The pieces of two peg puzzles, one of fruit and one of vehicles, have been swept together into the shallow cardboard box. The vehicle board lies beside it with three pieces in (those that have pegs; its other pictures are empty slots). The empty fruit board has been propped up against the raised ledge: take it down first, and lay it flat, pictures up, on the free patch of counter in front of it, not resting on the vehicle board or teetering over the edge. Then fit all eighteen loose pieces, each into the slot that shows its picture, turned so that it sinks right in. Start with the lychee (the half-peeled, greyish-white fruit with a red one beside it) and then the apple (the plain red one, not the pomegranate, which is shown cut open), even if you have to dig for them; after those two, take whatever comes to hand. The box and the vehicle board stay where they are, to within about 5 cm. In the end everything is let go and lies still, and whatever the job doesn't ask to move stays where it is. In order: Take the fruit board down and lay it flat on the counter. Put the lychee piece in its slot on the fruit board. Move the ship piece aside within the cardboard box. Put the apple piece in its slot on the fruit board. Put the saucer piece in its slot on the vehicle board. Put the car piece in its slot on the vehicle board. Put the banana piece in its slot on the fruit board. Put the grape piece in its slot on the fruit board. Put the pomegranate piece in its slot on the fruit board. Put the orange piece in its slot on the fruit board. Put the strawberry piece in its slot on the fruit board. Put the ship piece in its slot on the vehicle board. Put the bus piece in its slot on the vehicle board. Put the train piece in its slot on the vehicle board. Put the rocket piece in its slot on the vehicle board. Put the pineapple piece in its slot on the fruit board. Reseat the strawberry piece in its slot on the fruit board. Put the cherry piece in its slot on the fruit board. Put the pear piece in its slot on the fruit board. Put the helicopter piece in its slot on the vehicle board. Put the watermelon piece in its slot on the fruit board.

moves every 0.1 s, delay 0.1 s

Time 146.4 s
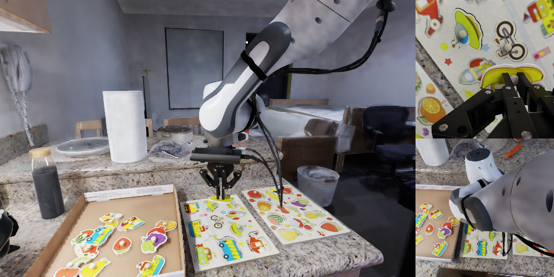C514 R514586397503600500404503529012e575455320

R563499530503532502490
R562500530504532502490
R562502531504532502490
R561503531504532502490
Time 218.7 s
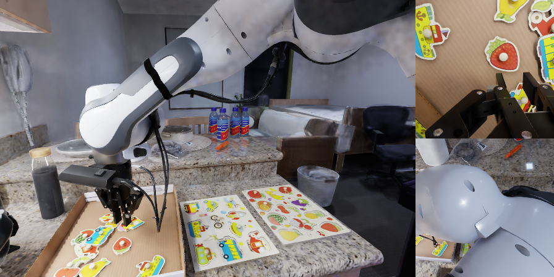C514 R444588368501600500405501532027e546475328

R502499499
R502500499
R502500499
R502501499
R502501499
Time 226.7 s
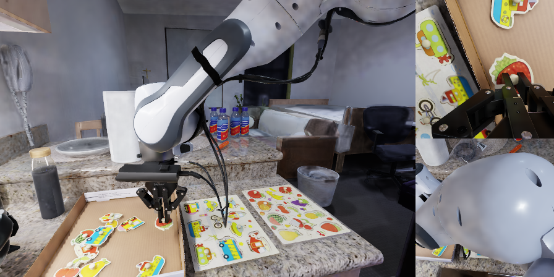C514 R475587370502600497400503509012e563461323

R588492504502481502490
R586492505502481502490
R586493506503481502490
R586493507503481502490
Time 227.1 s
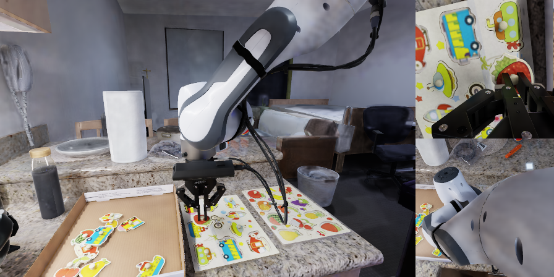C514 R500587372503600496401503489012e575453314

R585493507503481502490
R584492508503481502490
R583492508503481503490
R582492508503481503490
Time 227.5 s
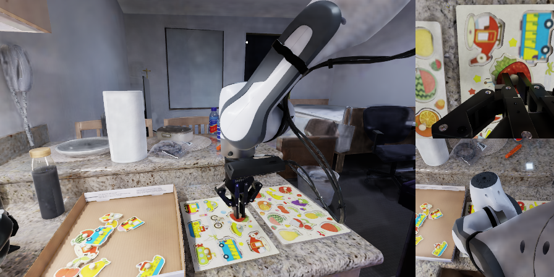C514 R526587374504600496405503470012e584450305

R581494508503481503490
R580495509503481502490
R579496509503480502490
R580498510503480501490
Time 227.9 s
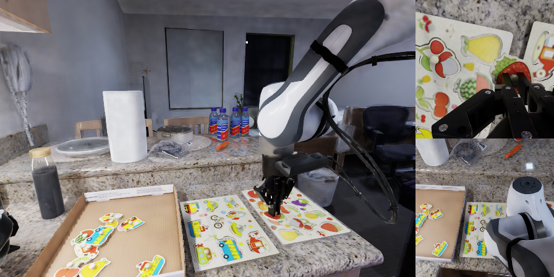C514 R551587376503600496412500453012e592448297

R580501511504480501490
R580503512504480501490
R573508512504481500490
R566511511503482500490
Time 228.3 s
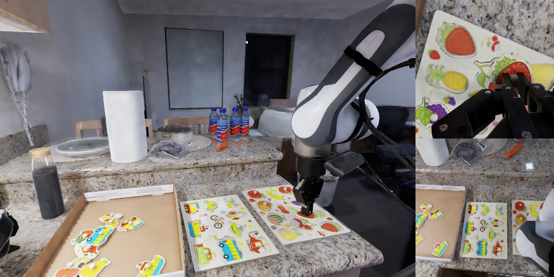C514 R575589378502600496422499438012e598448294

R549517510503486500490
R536522509503489500490
R520523509503493499490
R511521508502495498490
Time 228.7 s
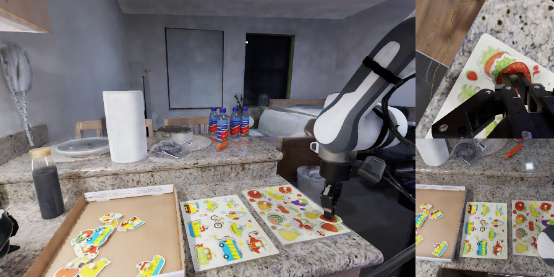C514 R590593379501600497430498429012e600448295

R506514508502497498490
R504508508502497498490
R503503509503498499490
R503500510503498499490
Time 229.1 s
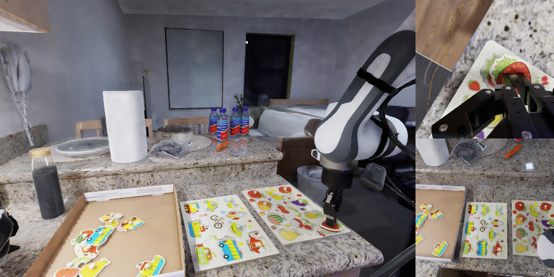C514 R591598379501600496431498427012e599448301

R503499510503498499490
R503499509503498499490
R503499508
R502500505
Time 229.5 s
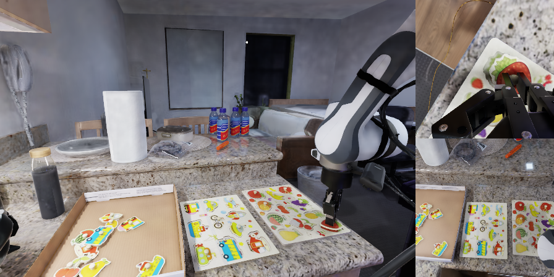C514 R592598380502600498432500426012e599448301

R501500503
R500500502
R499500502
R499500501
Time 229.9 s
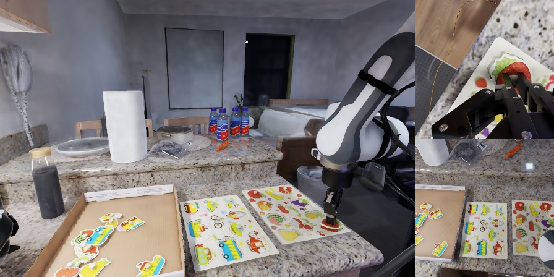C514 R593598381502600499433501426012e599448301

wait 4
R501502500
R503504501
R503504501
R502503501
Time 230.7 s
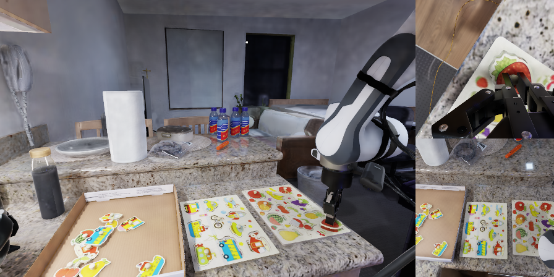C514 R593598381502600499433501426012e599448302

R501502501
hold
hold
hold
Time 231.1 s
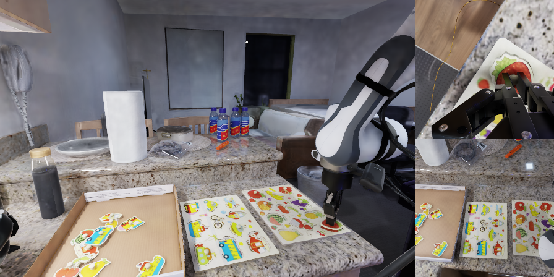C514 R593599382502600499432501426012e598448303

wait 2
R500503499
R499506499
R499507499
R499506499
R499504499
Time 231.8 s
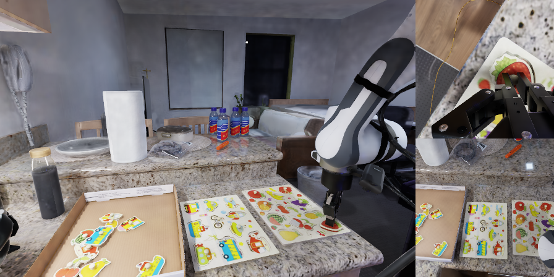C514 R593600382503600499433501426012e598449305

R499502499
R499502499
R499502499
R499502499
R499502499
R499502499
R499502499
R499502499
R499502499
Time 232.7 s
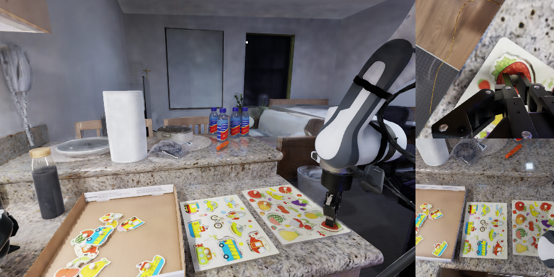C514 R593600382502600499433501426012e598449305

R499502499
R499502499
R499498499
R499494499
R499494499
R499494499
R499494499
R499494499
R499494499
R500494499
R500494498
R501495498
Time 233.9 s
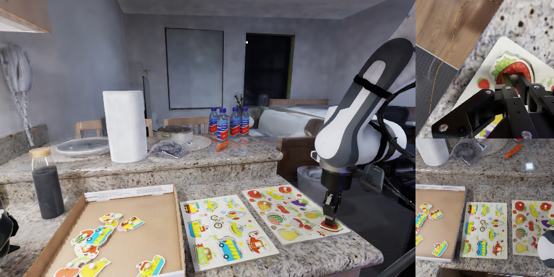C514 R593599382502600499433501426012e598449304

R501497499
hold
hold
R501502499
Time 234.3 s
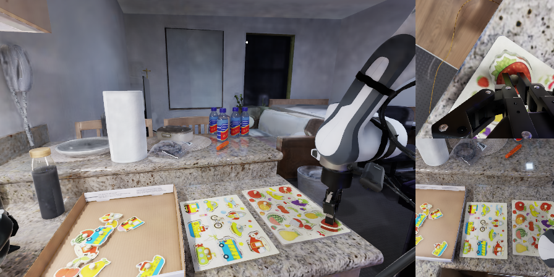C514 R593598382502600499433501426012e598448303

R501502499
R501502499
R501502499
R501502499
R501502499
R501502499
R501501499
R501501500
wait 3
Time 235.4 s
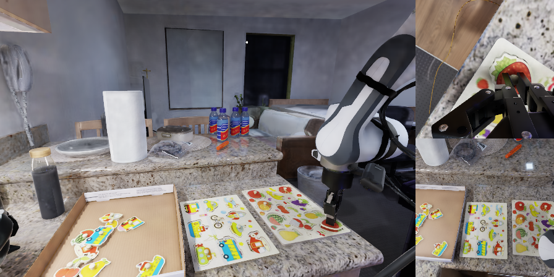C514 R593598381502600499433501426012e598448303

hold
R499502501
R499504502501501501490
R499503502
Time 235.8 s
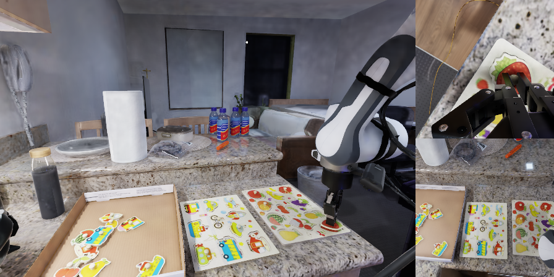C514 R593599381502600499433501426012e598448303

R499503502
R499502503
R499501503
R499501503
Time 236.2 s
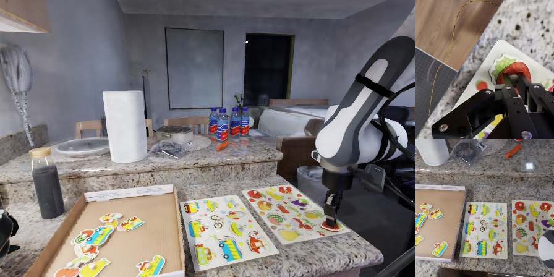C514 R593599381503600498433500426012e598448304

R499500503
R499500502
hold
hold
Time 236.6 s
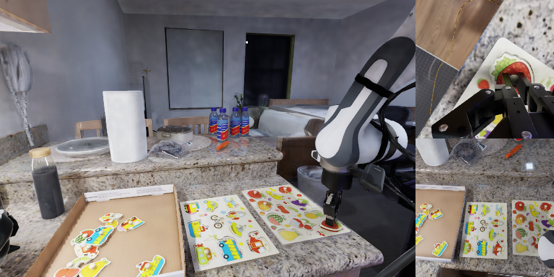C514 R593599382502600499432501427012e598448304

hold
hold
hold
hold
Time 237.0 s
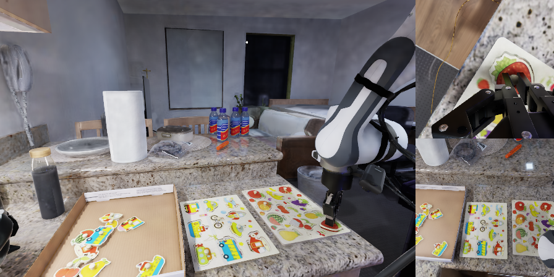C514 R593599382502600500431501427012e598448304

R500503500
R500506500
R499506499
R499505499
R499504500
R499504500
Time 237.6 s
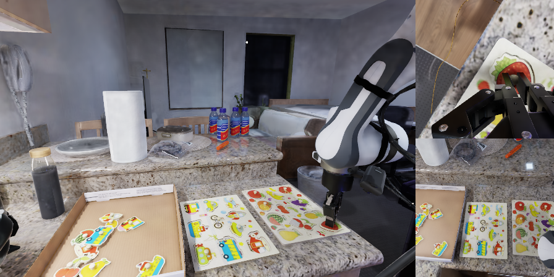C514 R593600382501600500431501427012e598449305

R499504500
R499504500
R499504499
R499504499
R499504499
R499504499
R499504499
R499504499
R499504499
R499504499
R499504499
R499505499
R499505499
R499505499
R499505499
R499505499
R499505499
R499505499
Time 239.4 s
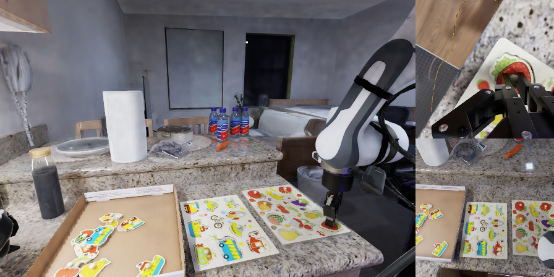C514 R593600382501600500432501427012e598449305

R499505499
R499505499
R499505499
R499505499
R499505499
R499505499
R499505499
R499501499
R499496499
R499496499
R499497499
R499496499
R499496499
R499496499
R499497499
R499497499
R499497499
R500497499
R501496500
R501496501
R501497502
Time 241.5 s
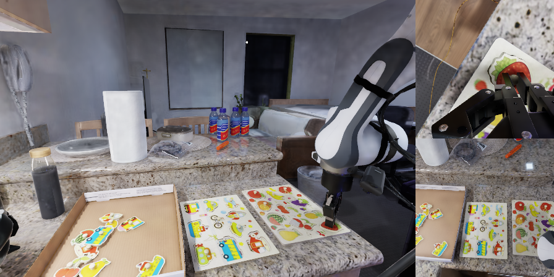C514 R592600381501600499432500427012e598449304

R502498502
R502500501
hold
hold
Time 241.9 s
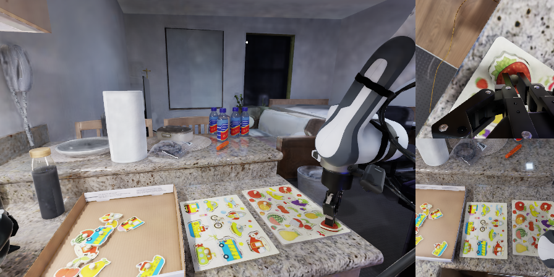C514 R592599381501600500432500427012e598448304

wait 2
R501504500
R501507501
R501507501
R500507501
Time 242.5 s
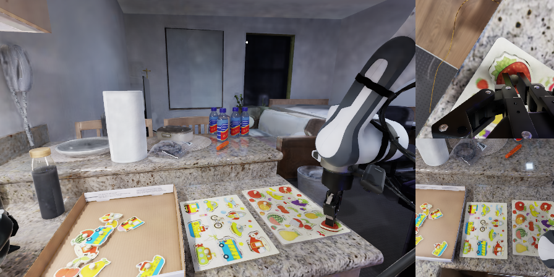C514 R593599381501600499432500426012e598448304

R500506502
R500505502
R500505503
R499504503
R499504503
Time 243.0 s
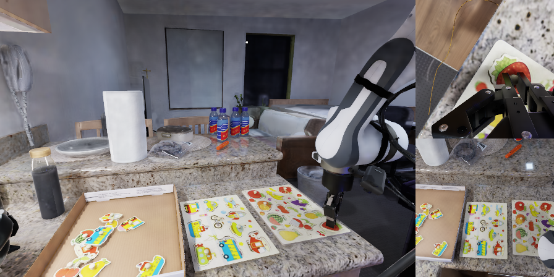C514 R593600381502600499432500427012e598449304

R499504503
R499503502
R499503501
R499503500
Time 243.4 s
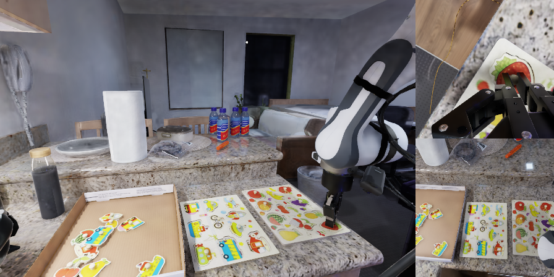C514 R593600382501600500432501427012e598449305

R499503500
R499503500
R499503500
R499503500
R499503500
R499503500
R500502500
R500502500
R500503499
R500504499
R500504499
R500504499
R500504499
R500504499
R500504499
R500504499
R500504499
R500504499
R500504499
R500504499
R500504499
R500504499
R500504499
R500504499500500501514
R500504499500500501514
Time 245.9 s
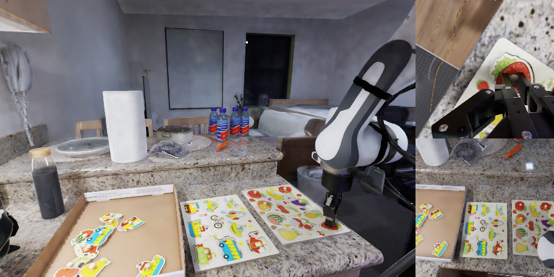C514 R593600382501600500432501426012e598449305

R500504499500500501514
R500504498499500500506
R501504497
R501504497
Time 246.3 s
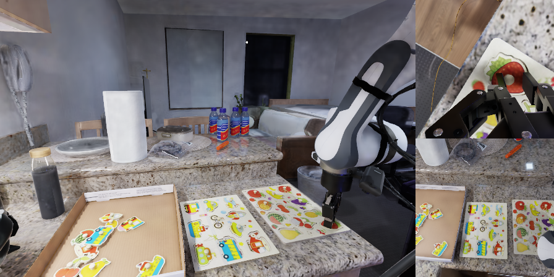C514 R593601382501600501432501427026e598449305

R501503497
R501503497
R501503497
R501503497
R501503497
R501496497
R501489497
R496476496499498500500
R491464494
R472456488499493500500
R454453483500489500500
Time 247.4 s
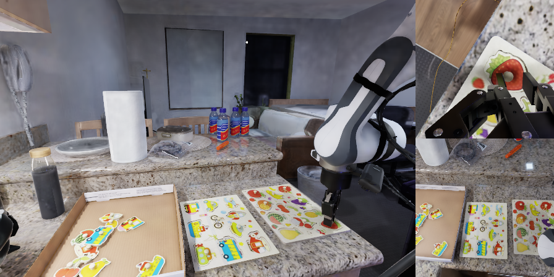C514 R591598382501600500433501426026e598448303

R435458476500485500500
R425465471500483500500
R421475467500483500500
R421482465500483500500
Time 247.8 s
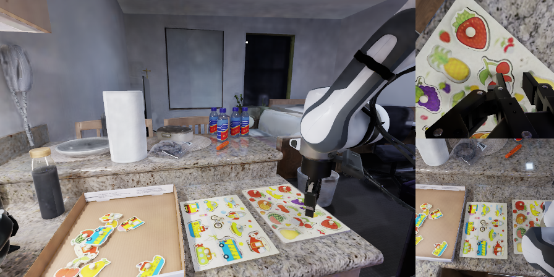C514 R572589379501600500446501416026e600448293

R423487465499484500500
R424490467499484500500
R424491470499484499500
R423494473499483499500
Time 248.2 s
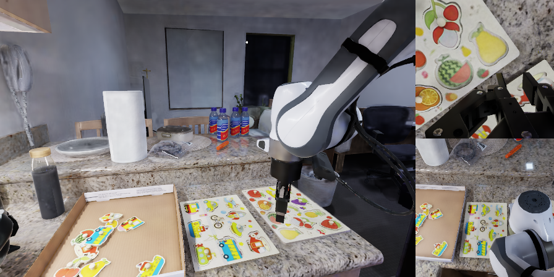C514 R547587370500600502464501407026e598448292

R421496474498483498500
R420498476498483498500
R420499477498484498500
R419499477498484498500
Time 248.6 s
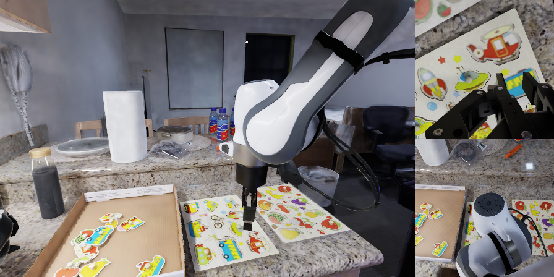C514 R523586362499600502484502401026e591448297

R419499477498484498500
R419498477498483497500
R419498478498483497500
R420497480499483497500
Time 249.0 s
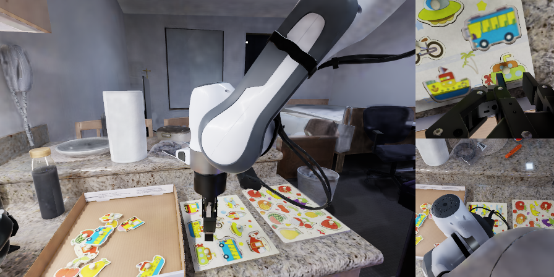C514 R498588354498600501502501400026e579451304

R424497483500483496500
R428496484500484496500
R439495488500486496500
R448494491501488497500
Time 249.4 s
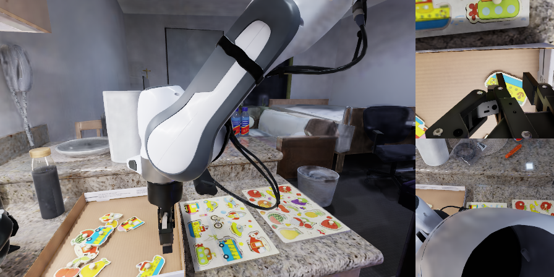C514 R475589347499600500520500402026e566455311

R463492496501492497500
R475491499501494497500
R488489502501496497500
R496487503502497497500
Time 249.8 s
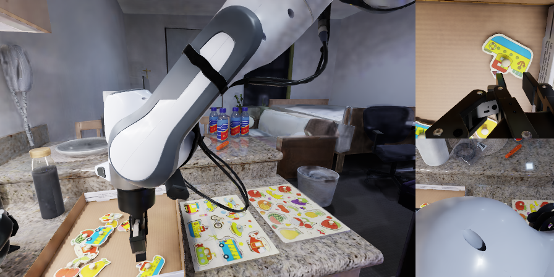C514 R463591344499600499528499404026e559460315

R501486503502498497500
R503485502502498497500
R503485502502498497500
R503485502502498498500
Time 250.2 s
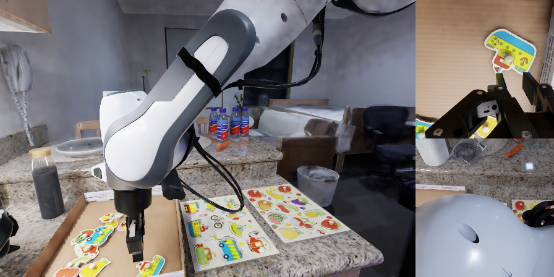C514 R462591344500600499529499404026e557461315

R503486501
R504489501
R505492501
R504496501
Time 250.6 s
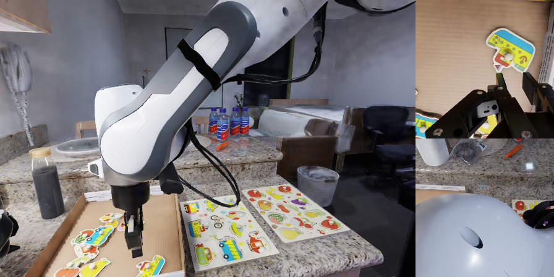C514 R461588345501600500530500405026e558460315

R504499500
R503501500
R503502499
R503502499
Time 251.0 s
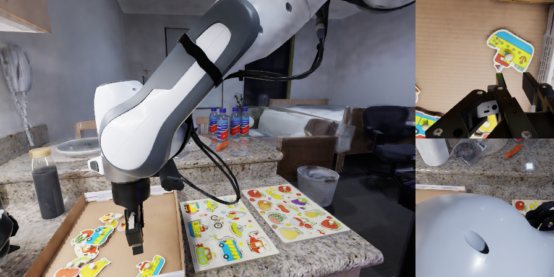C514 R462587345501600501530500405026e559460314

R502501499
hold
hold
hold
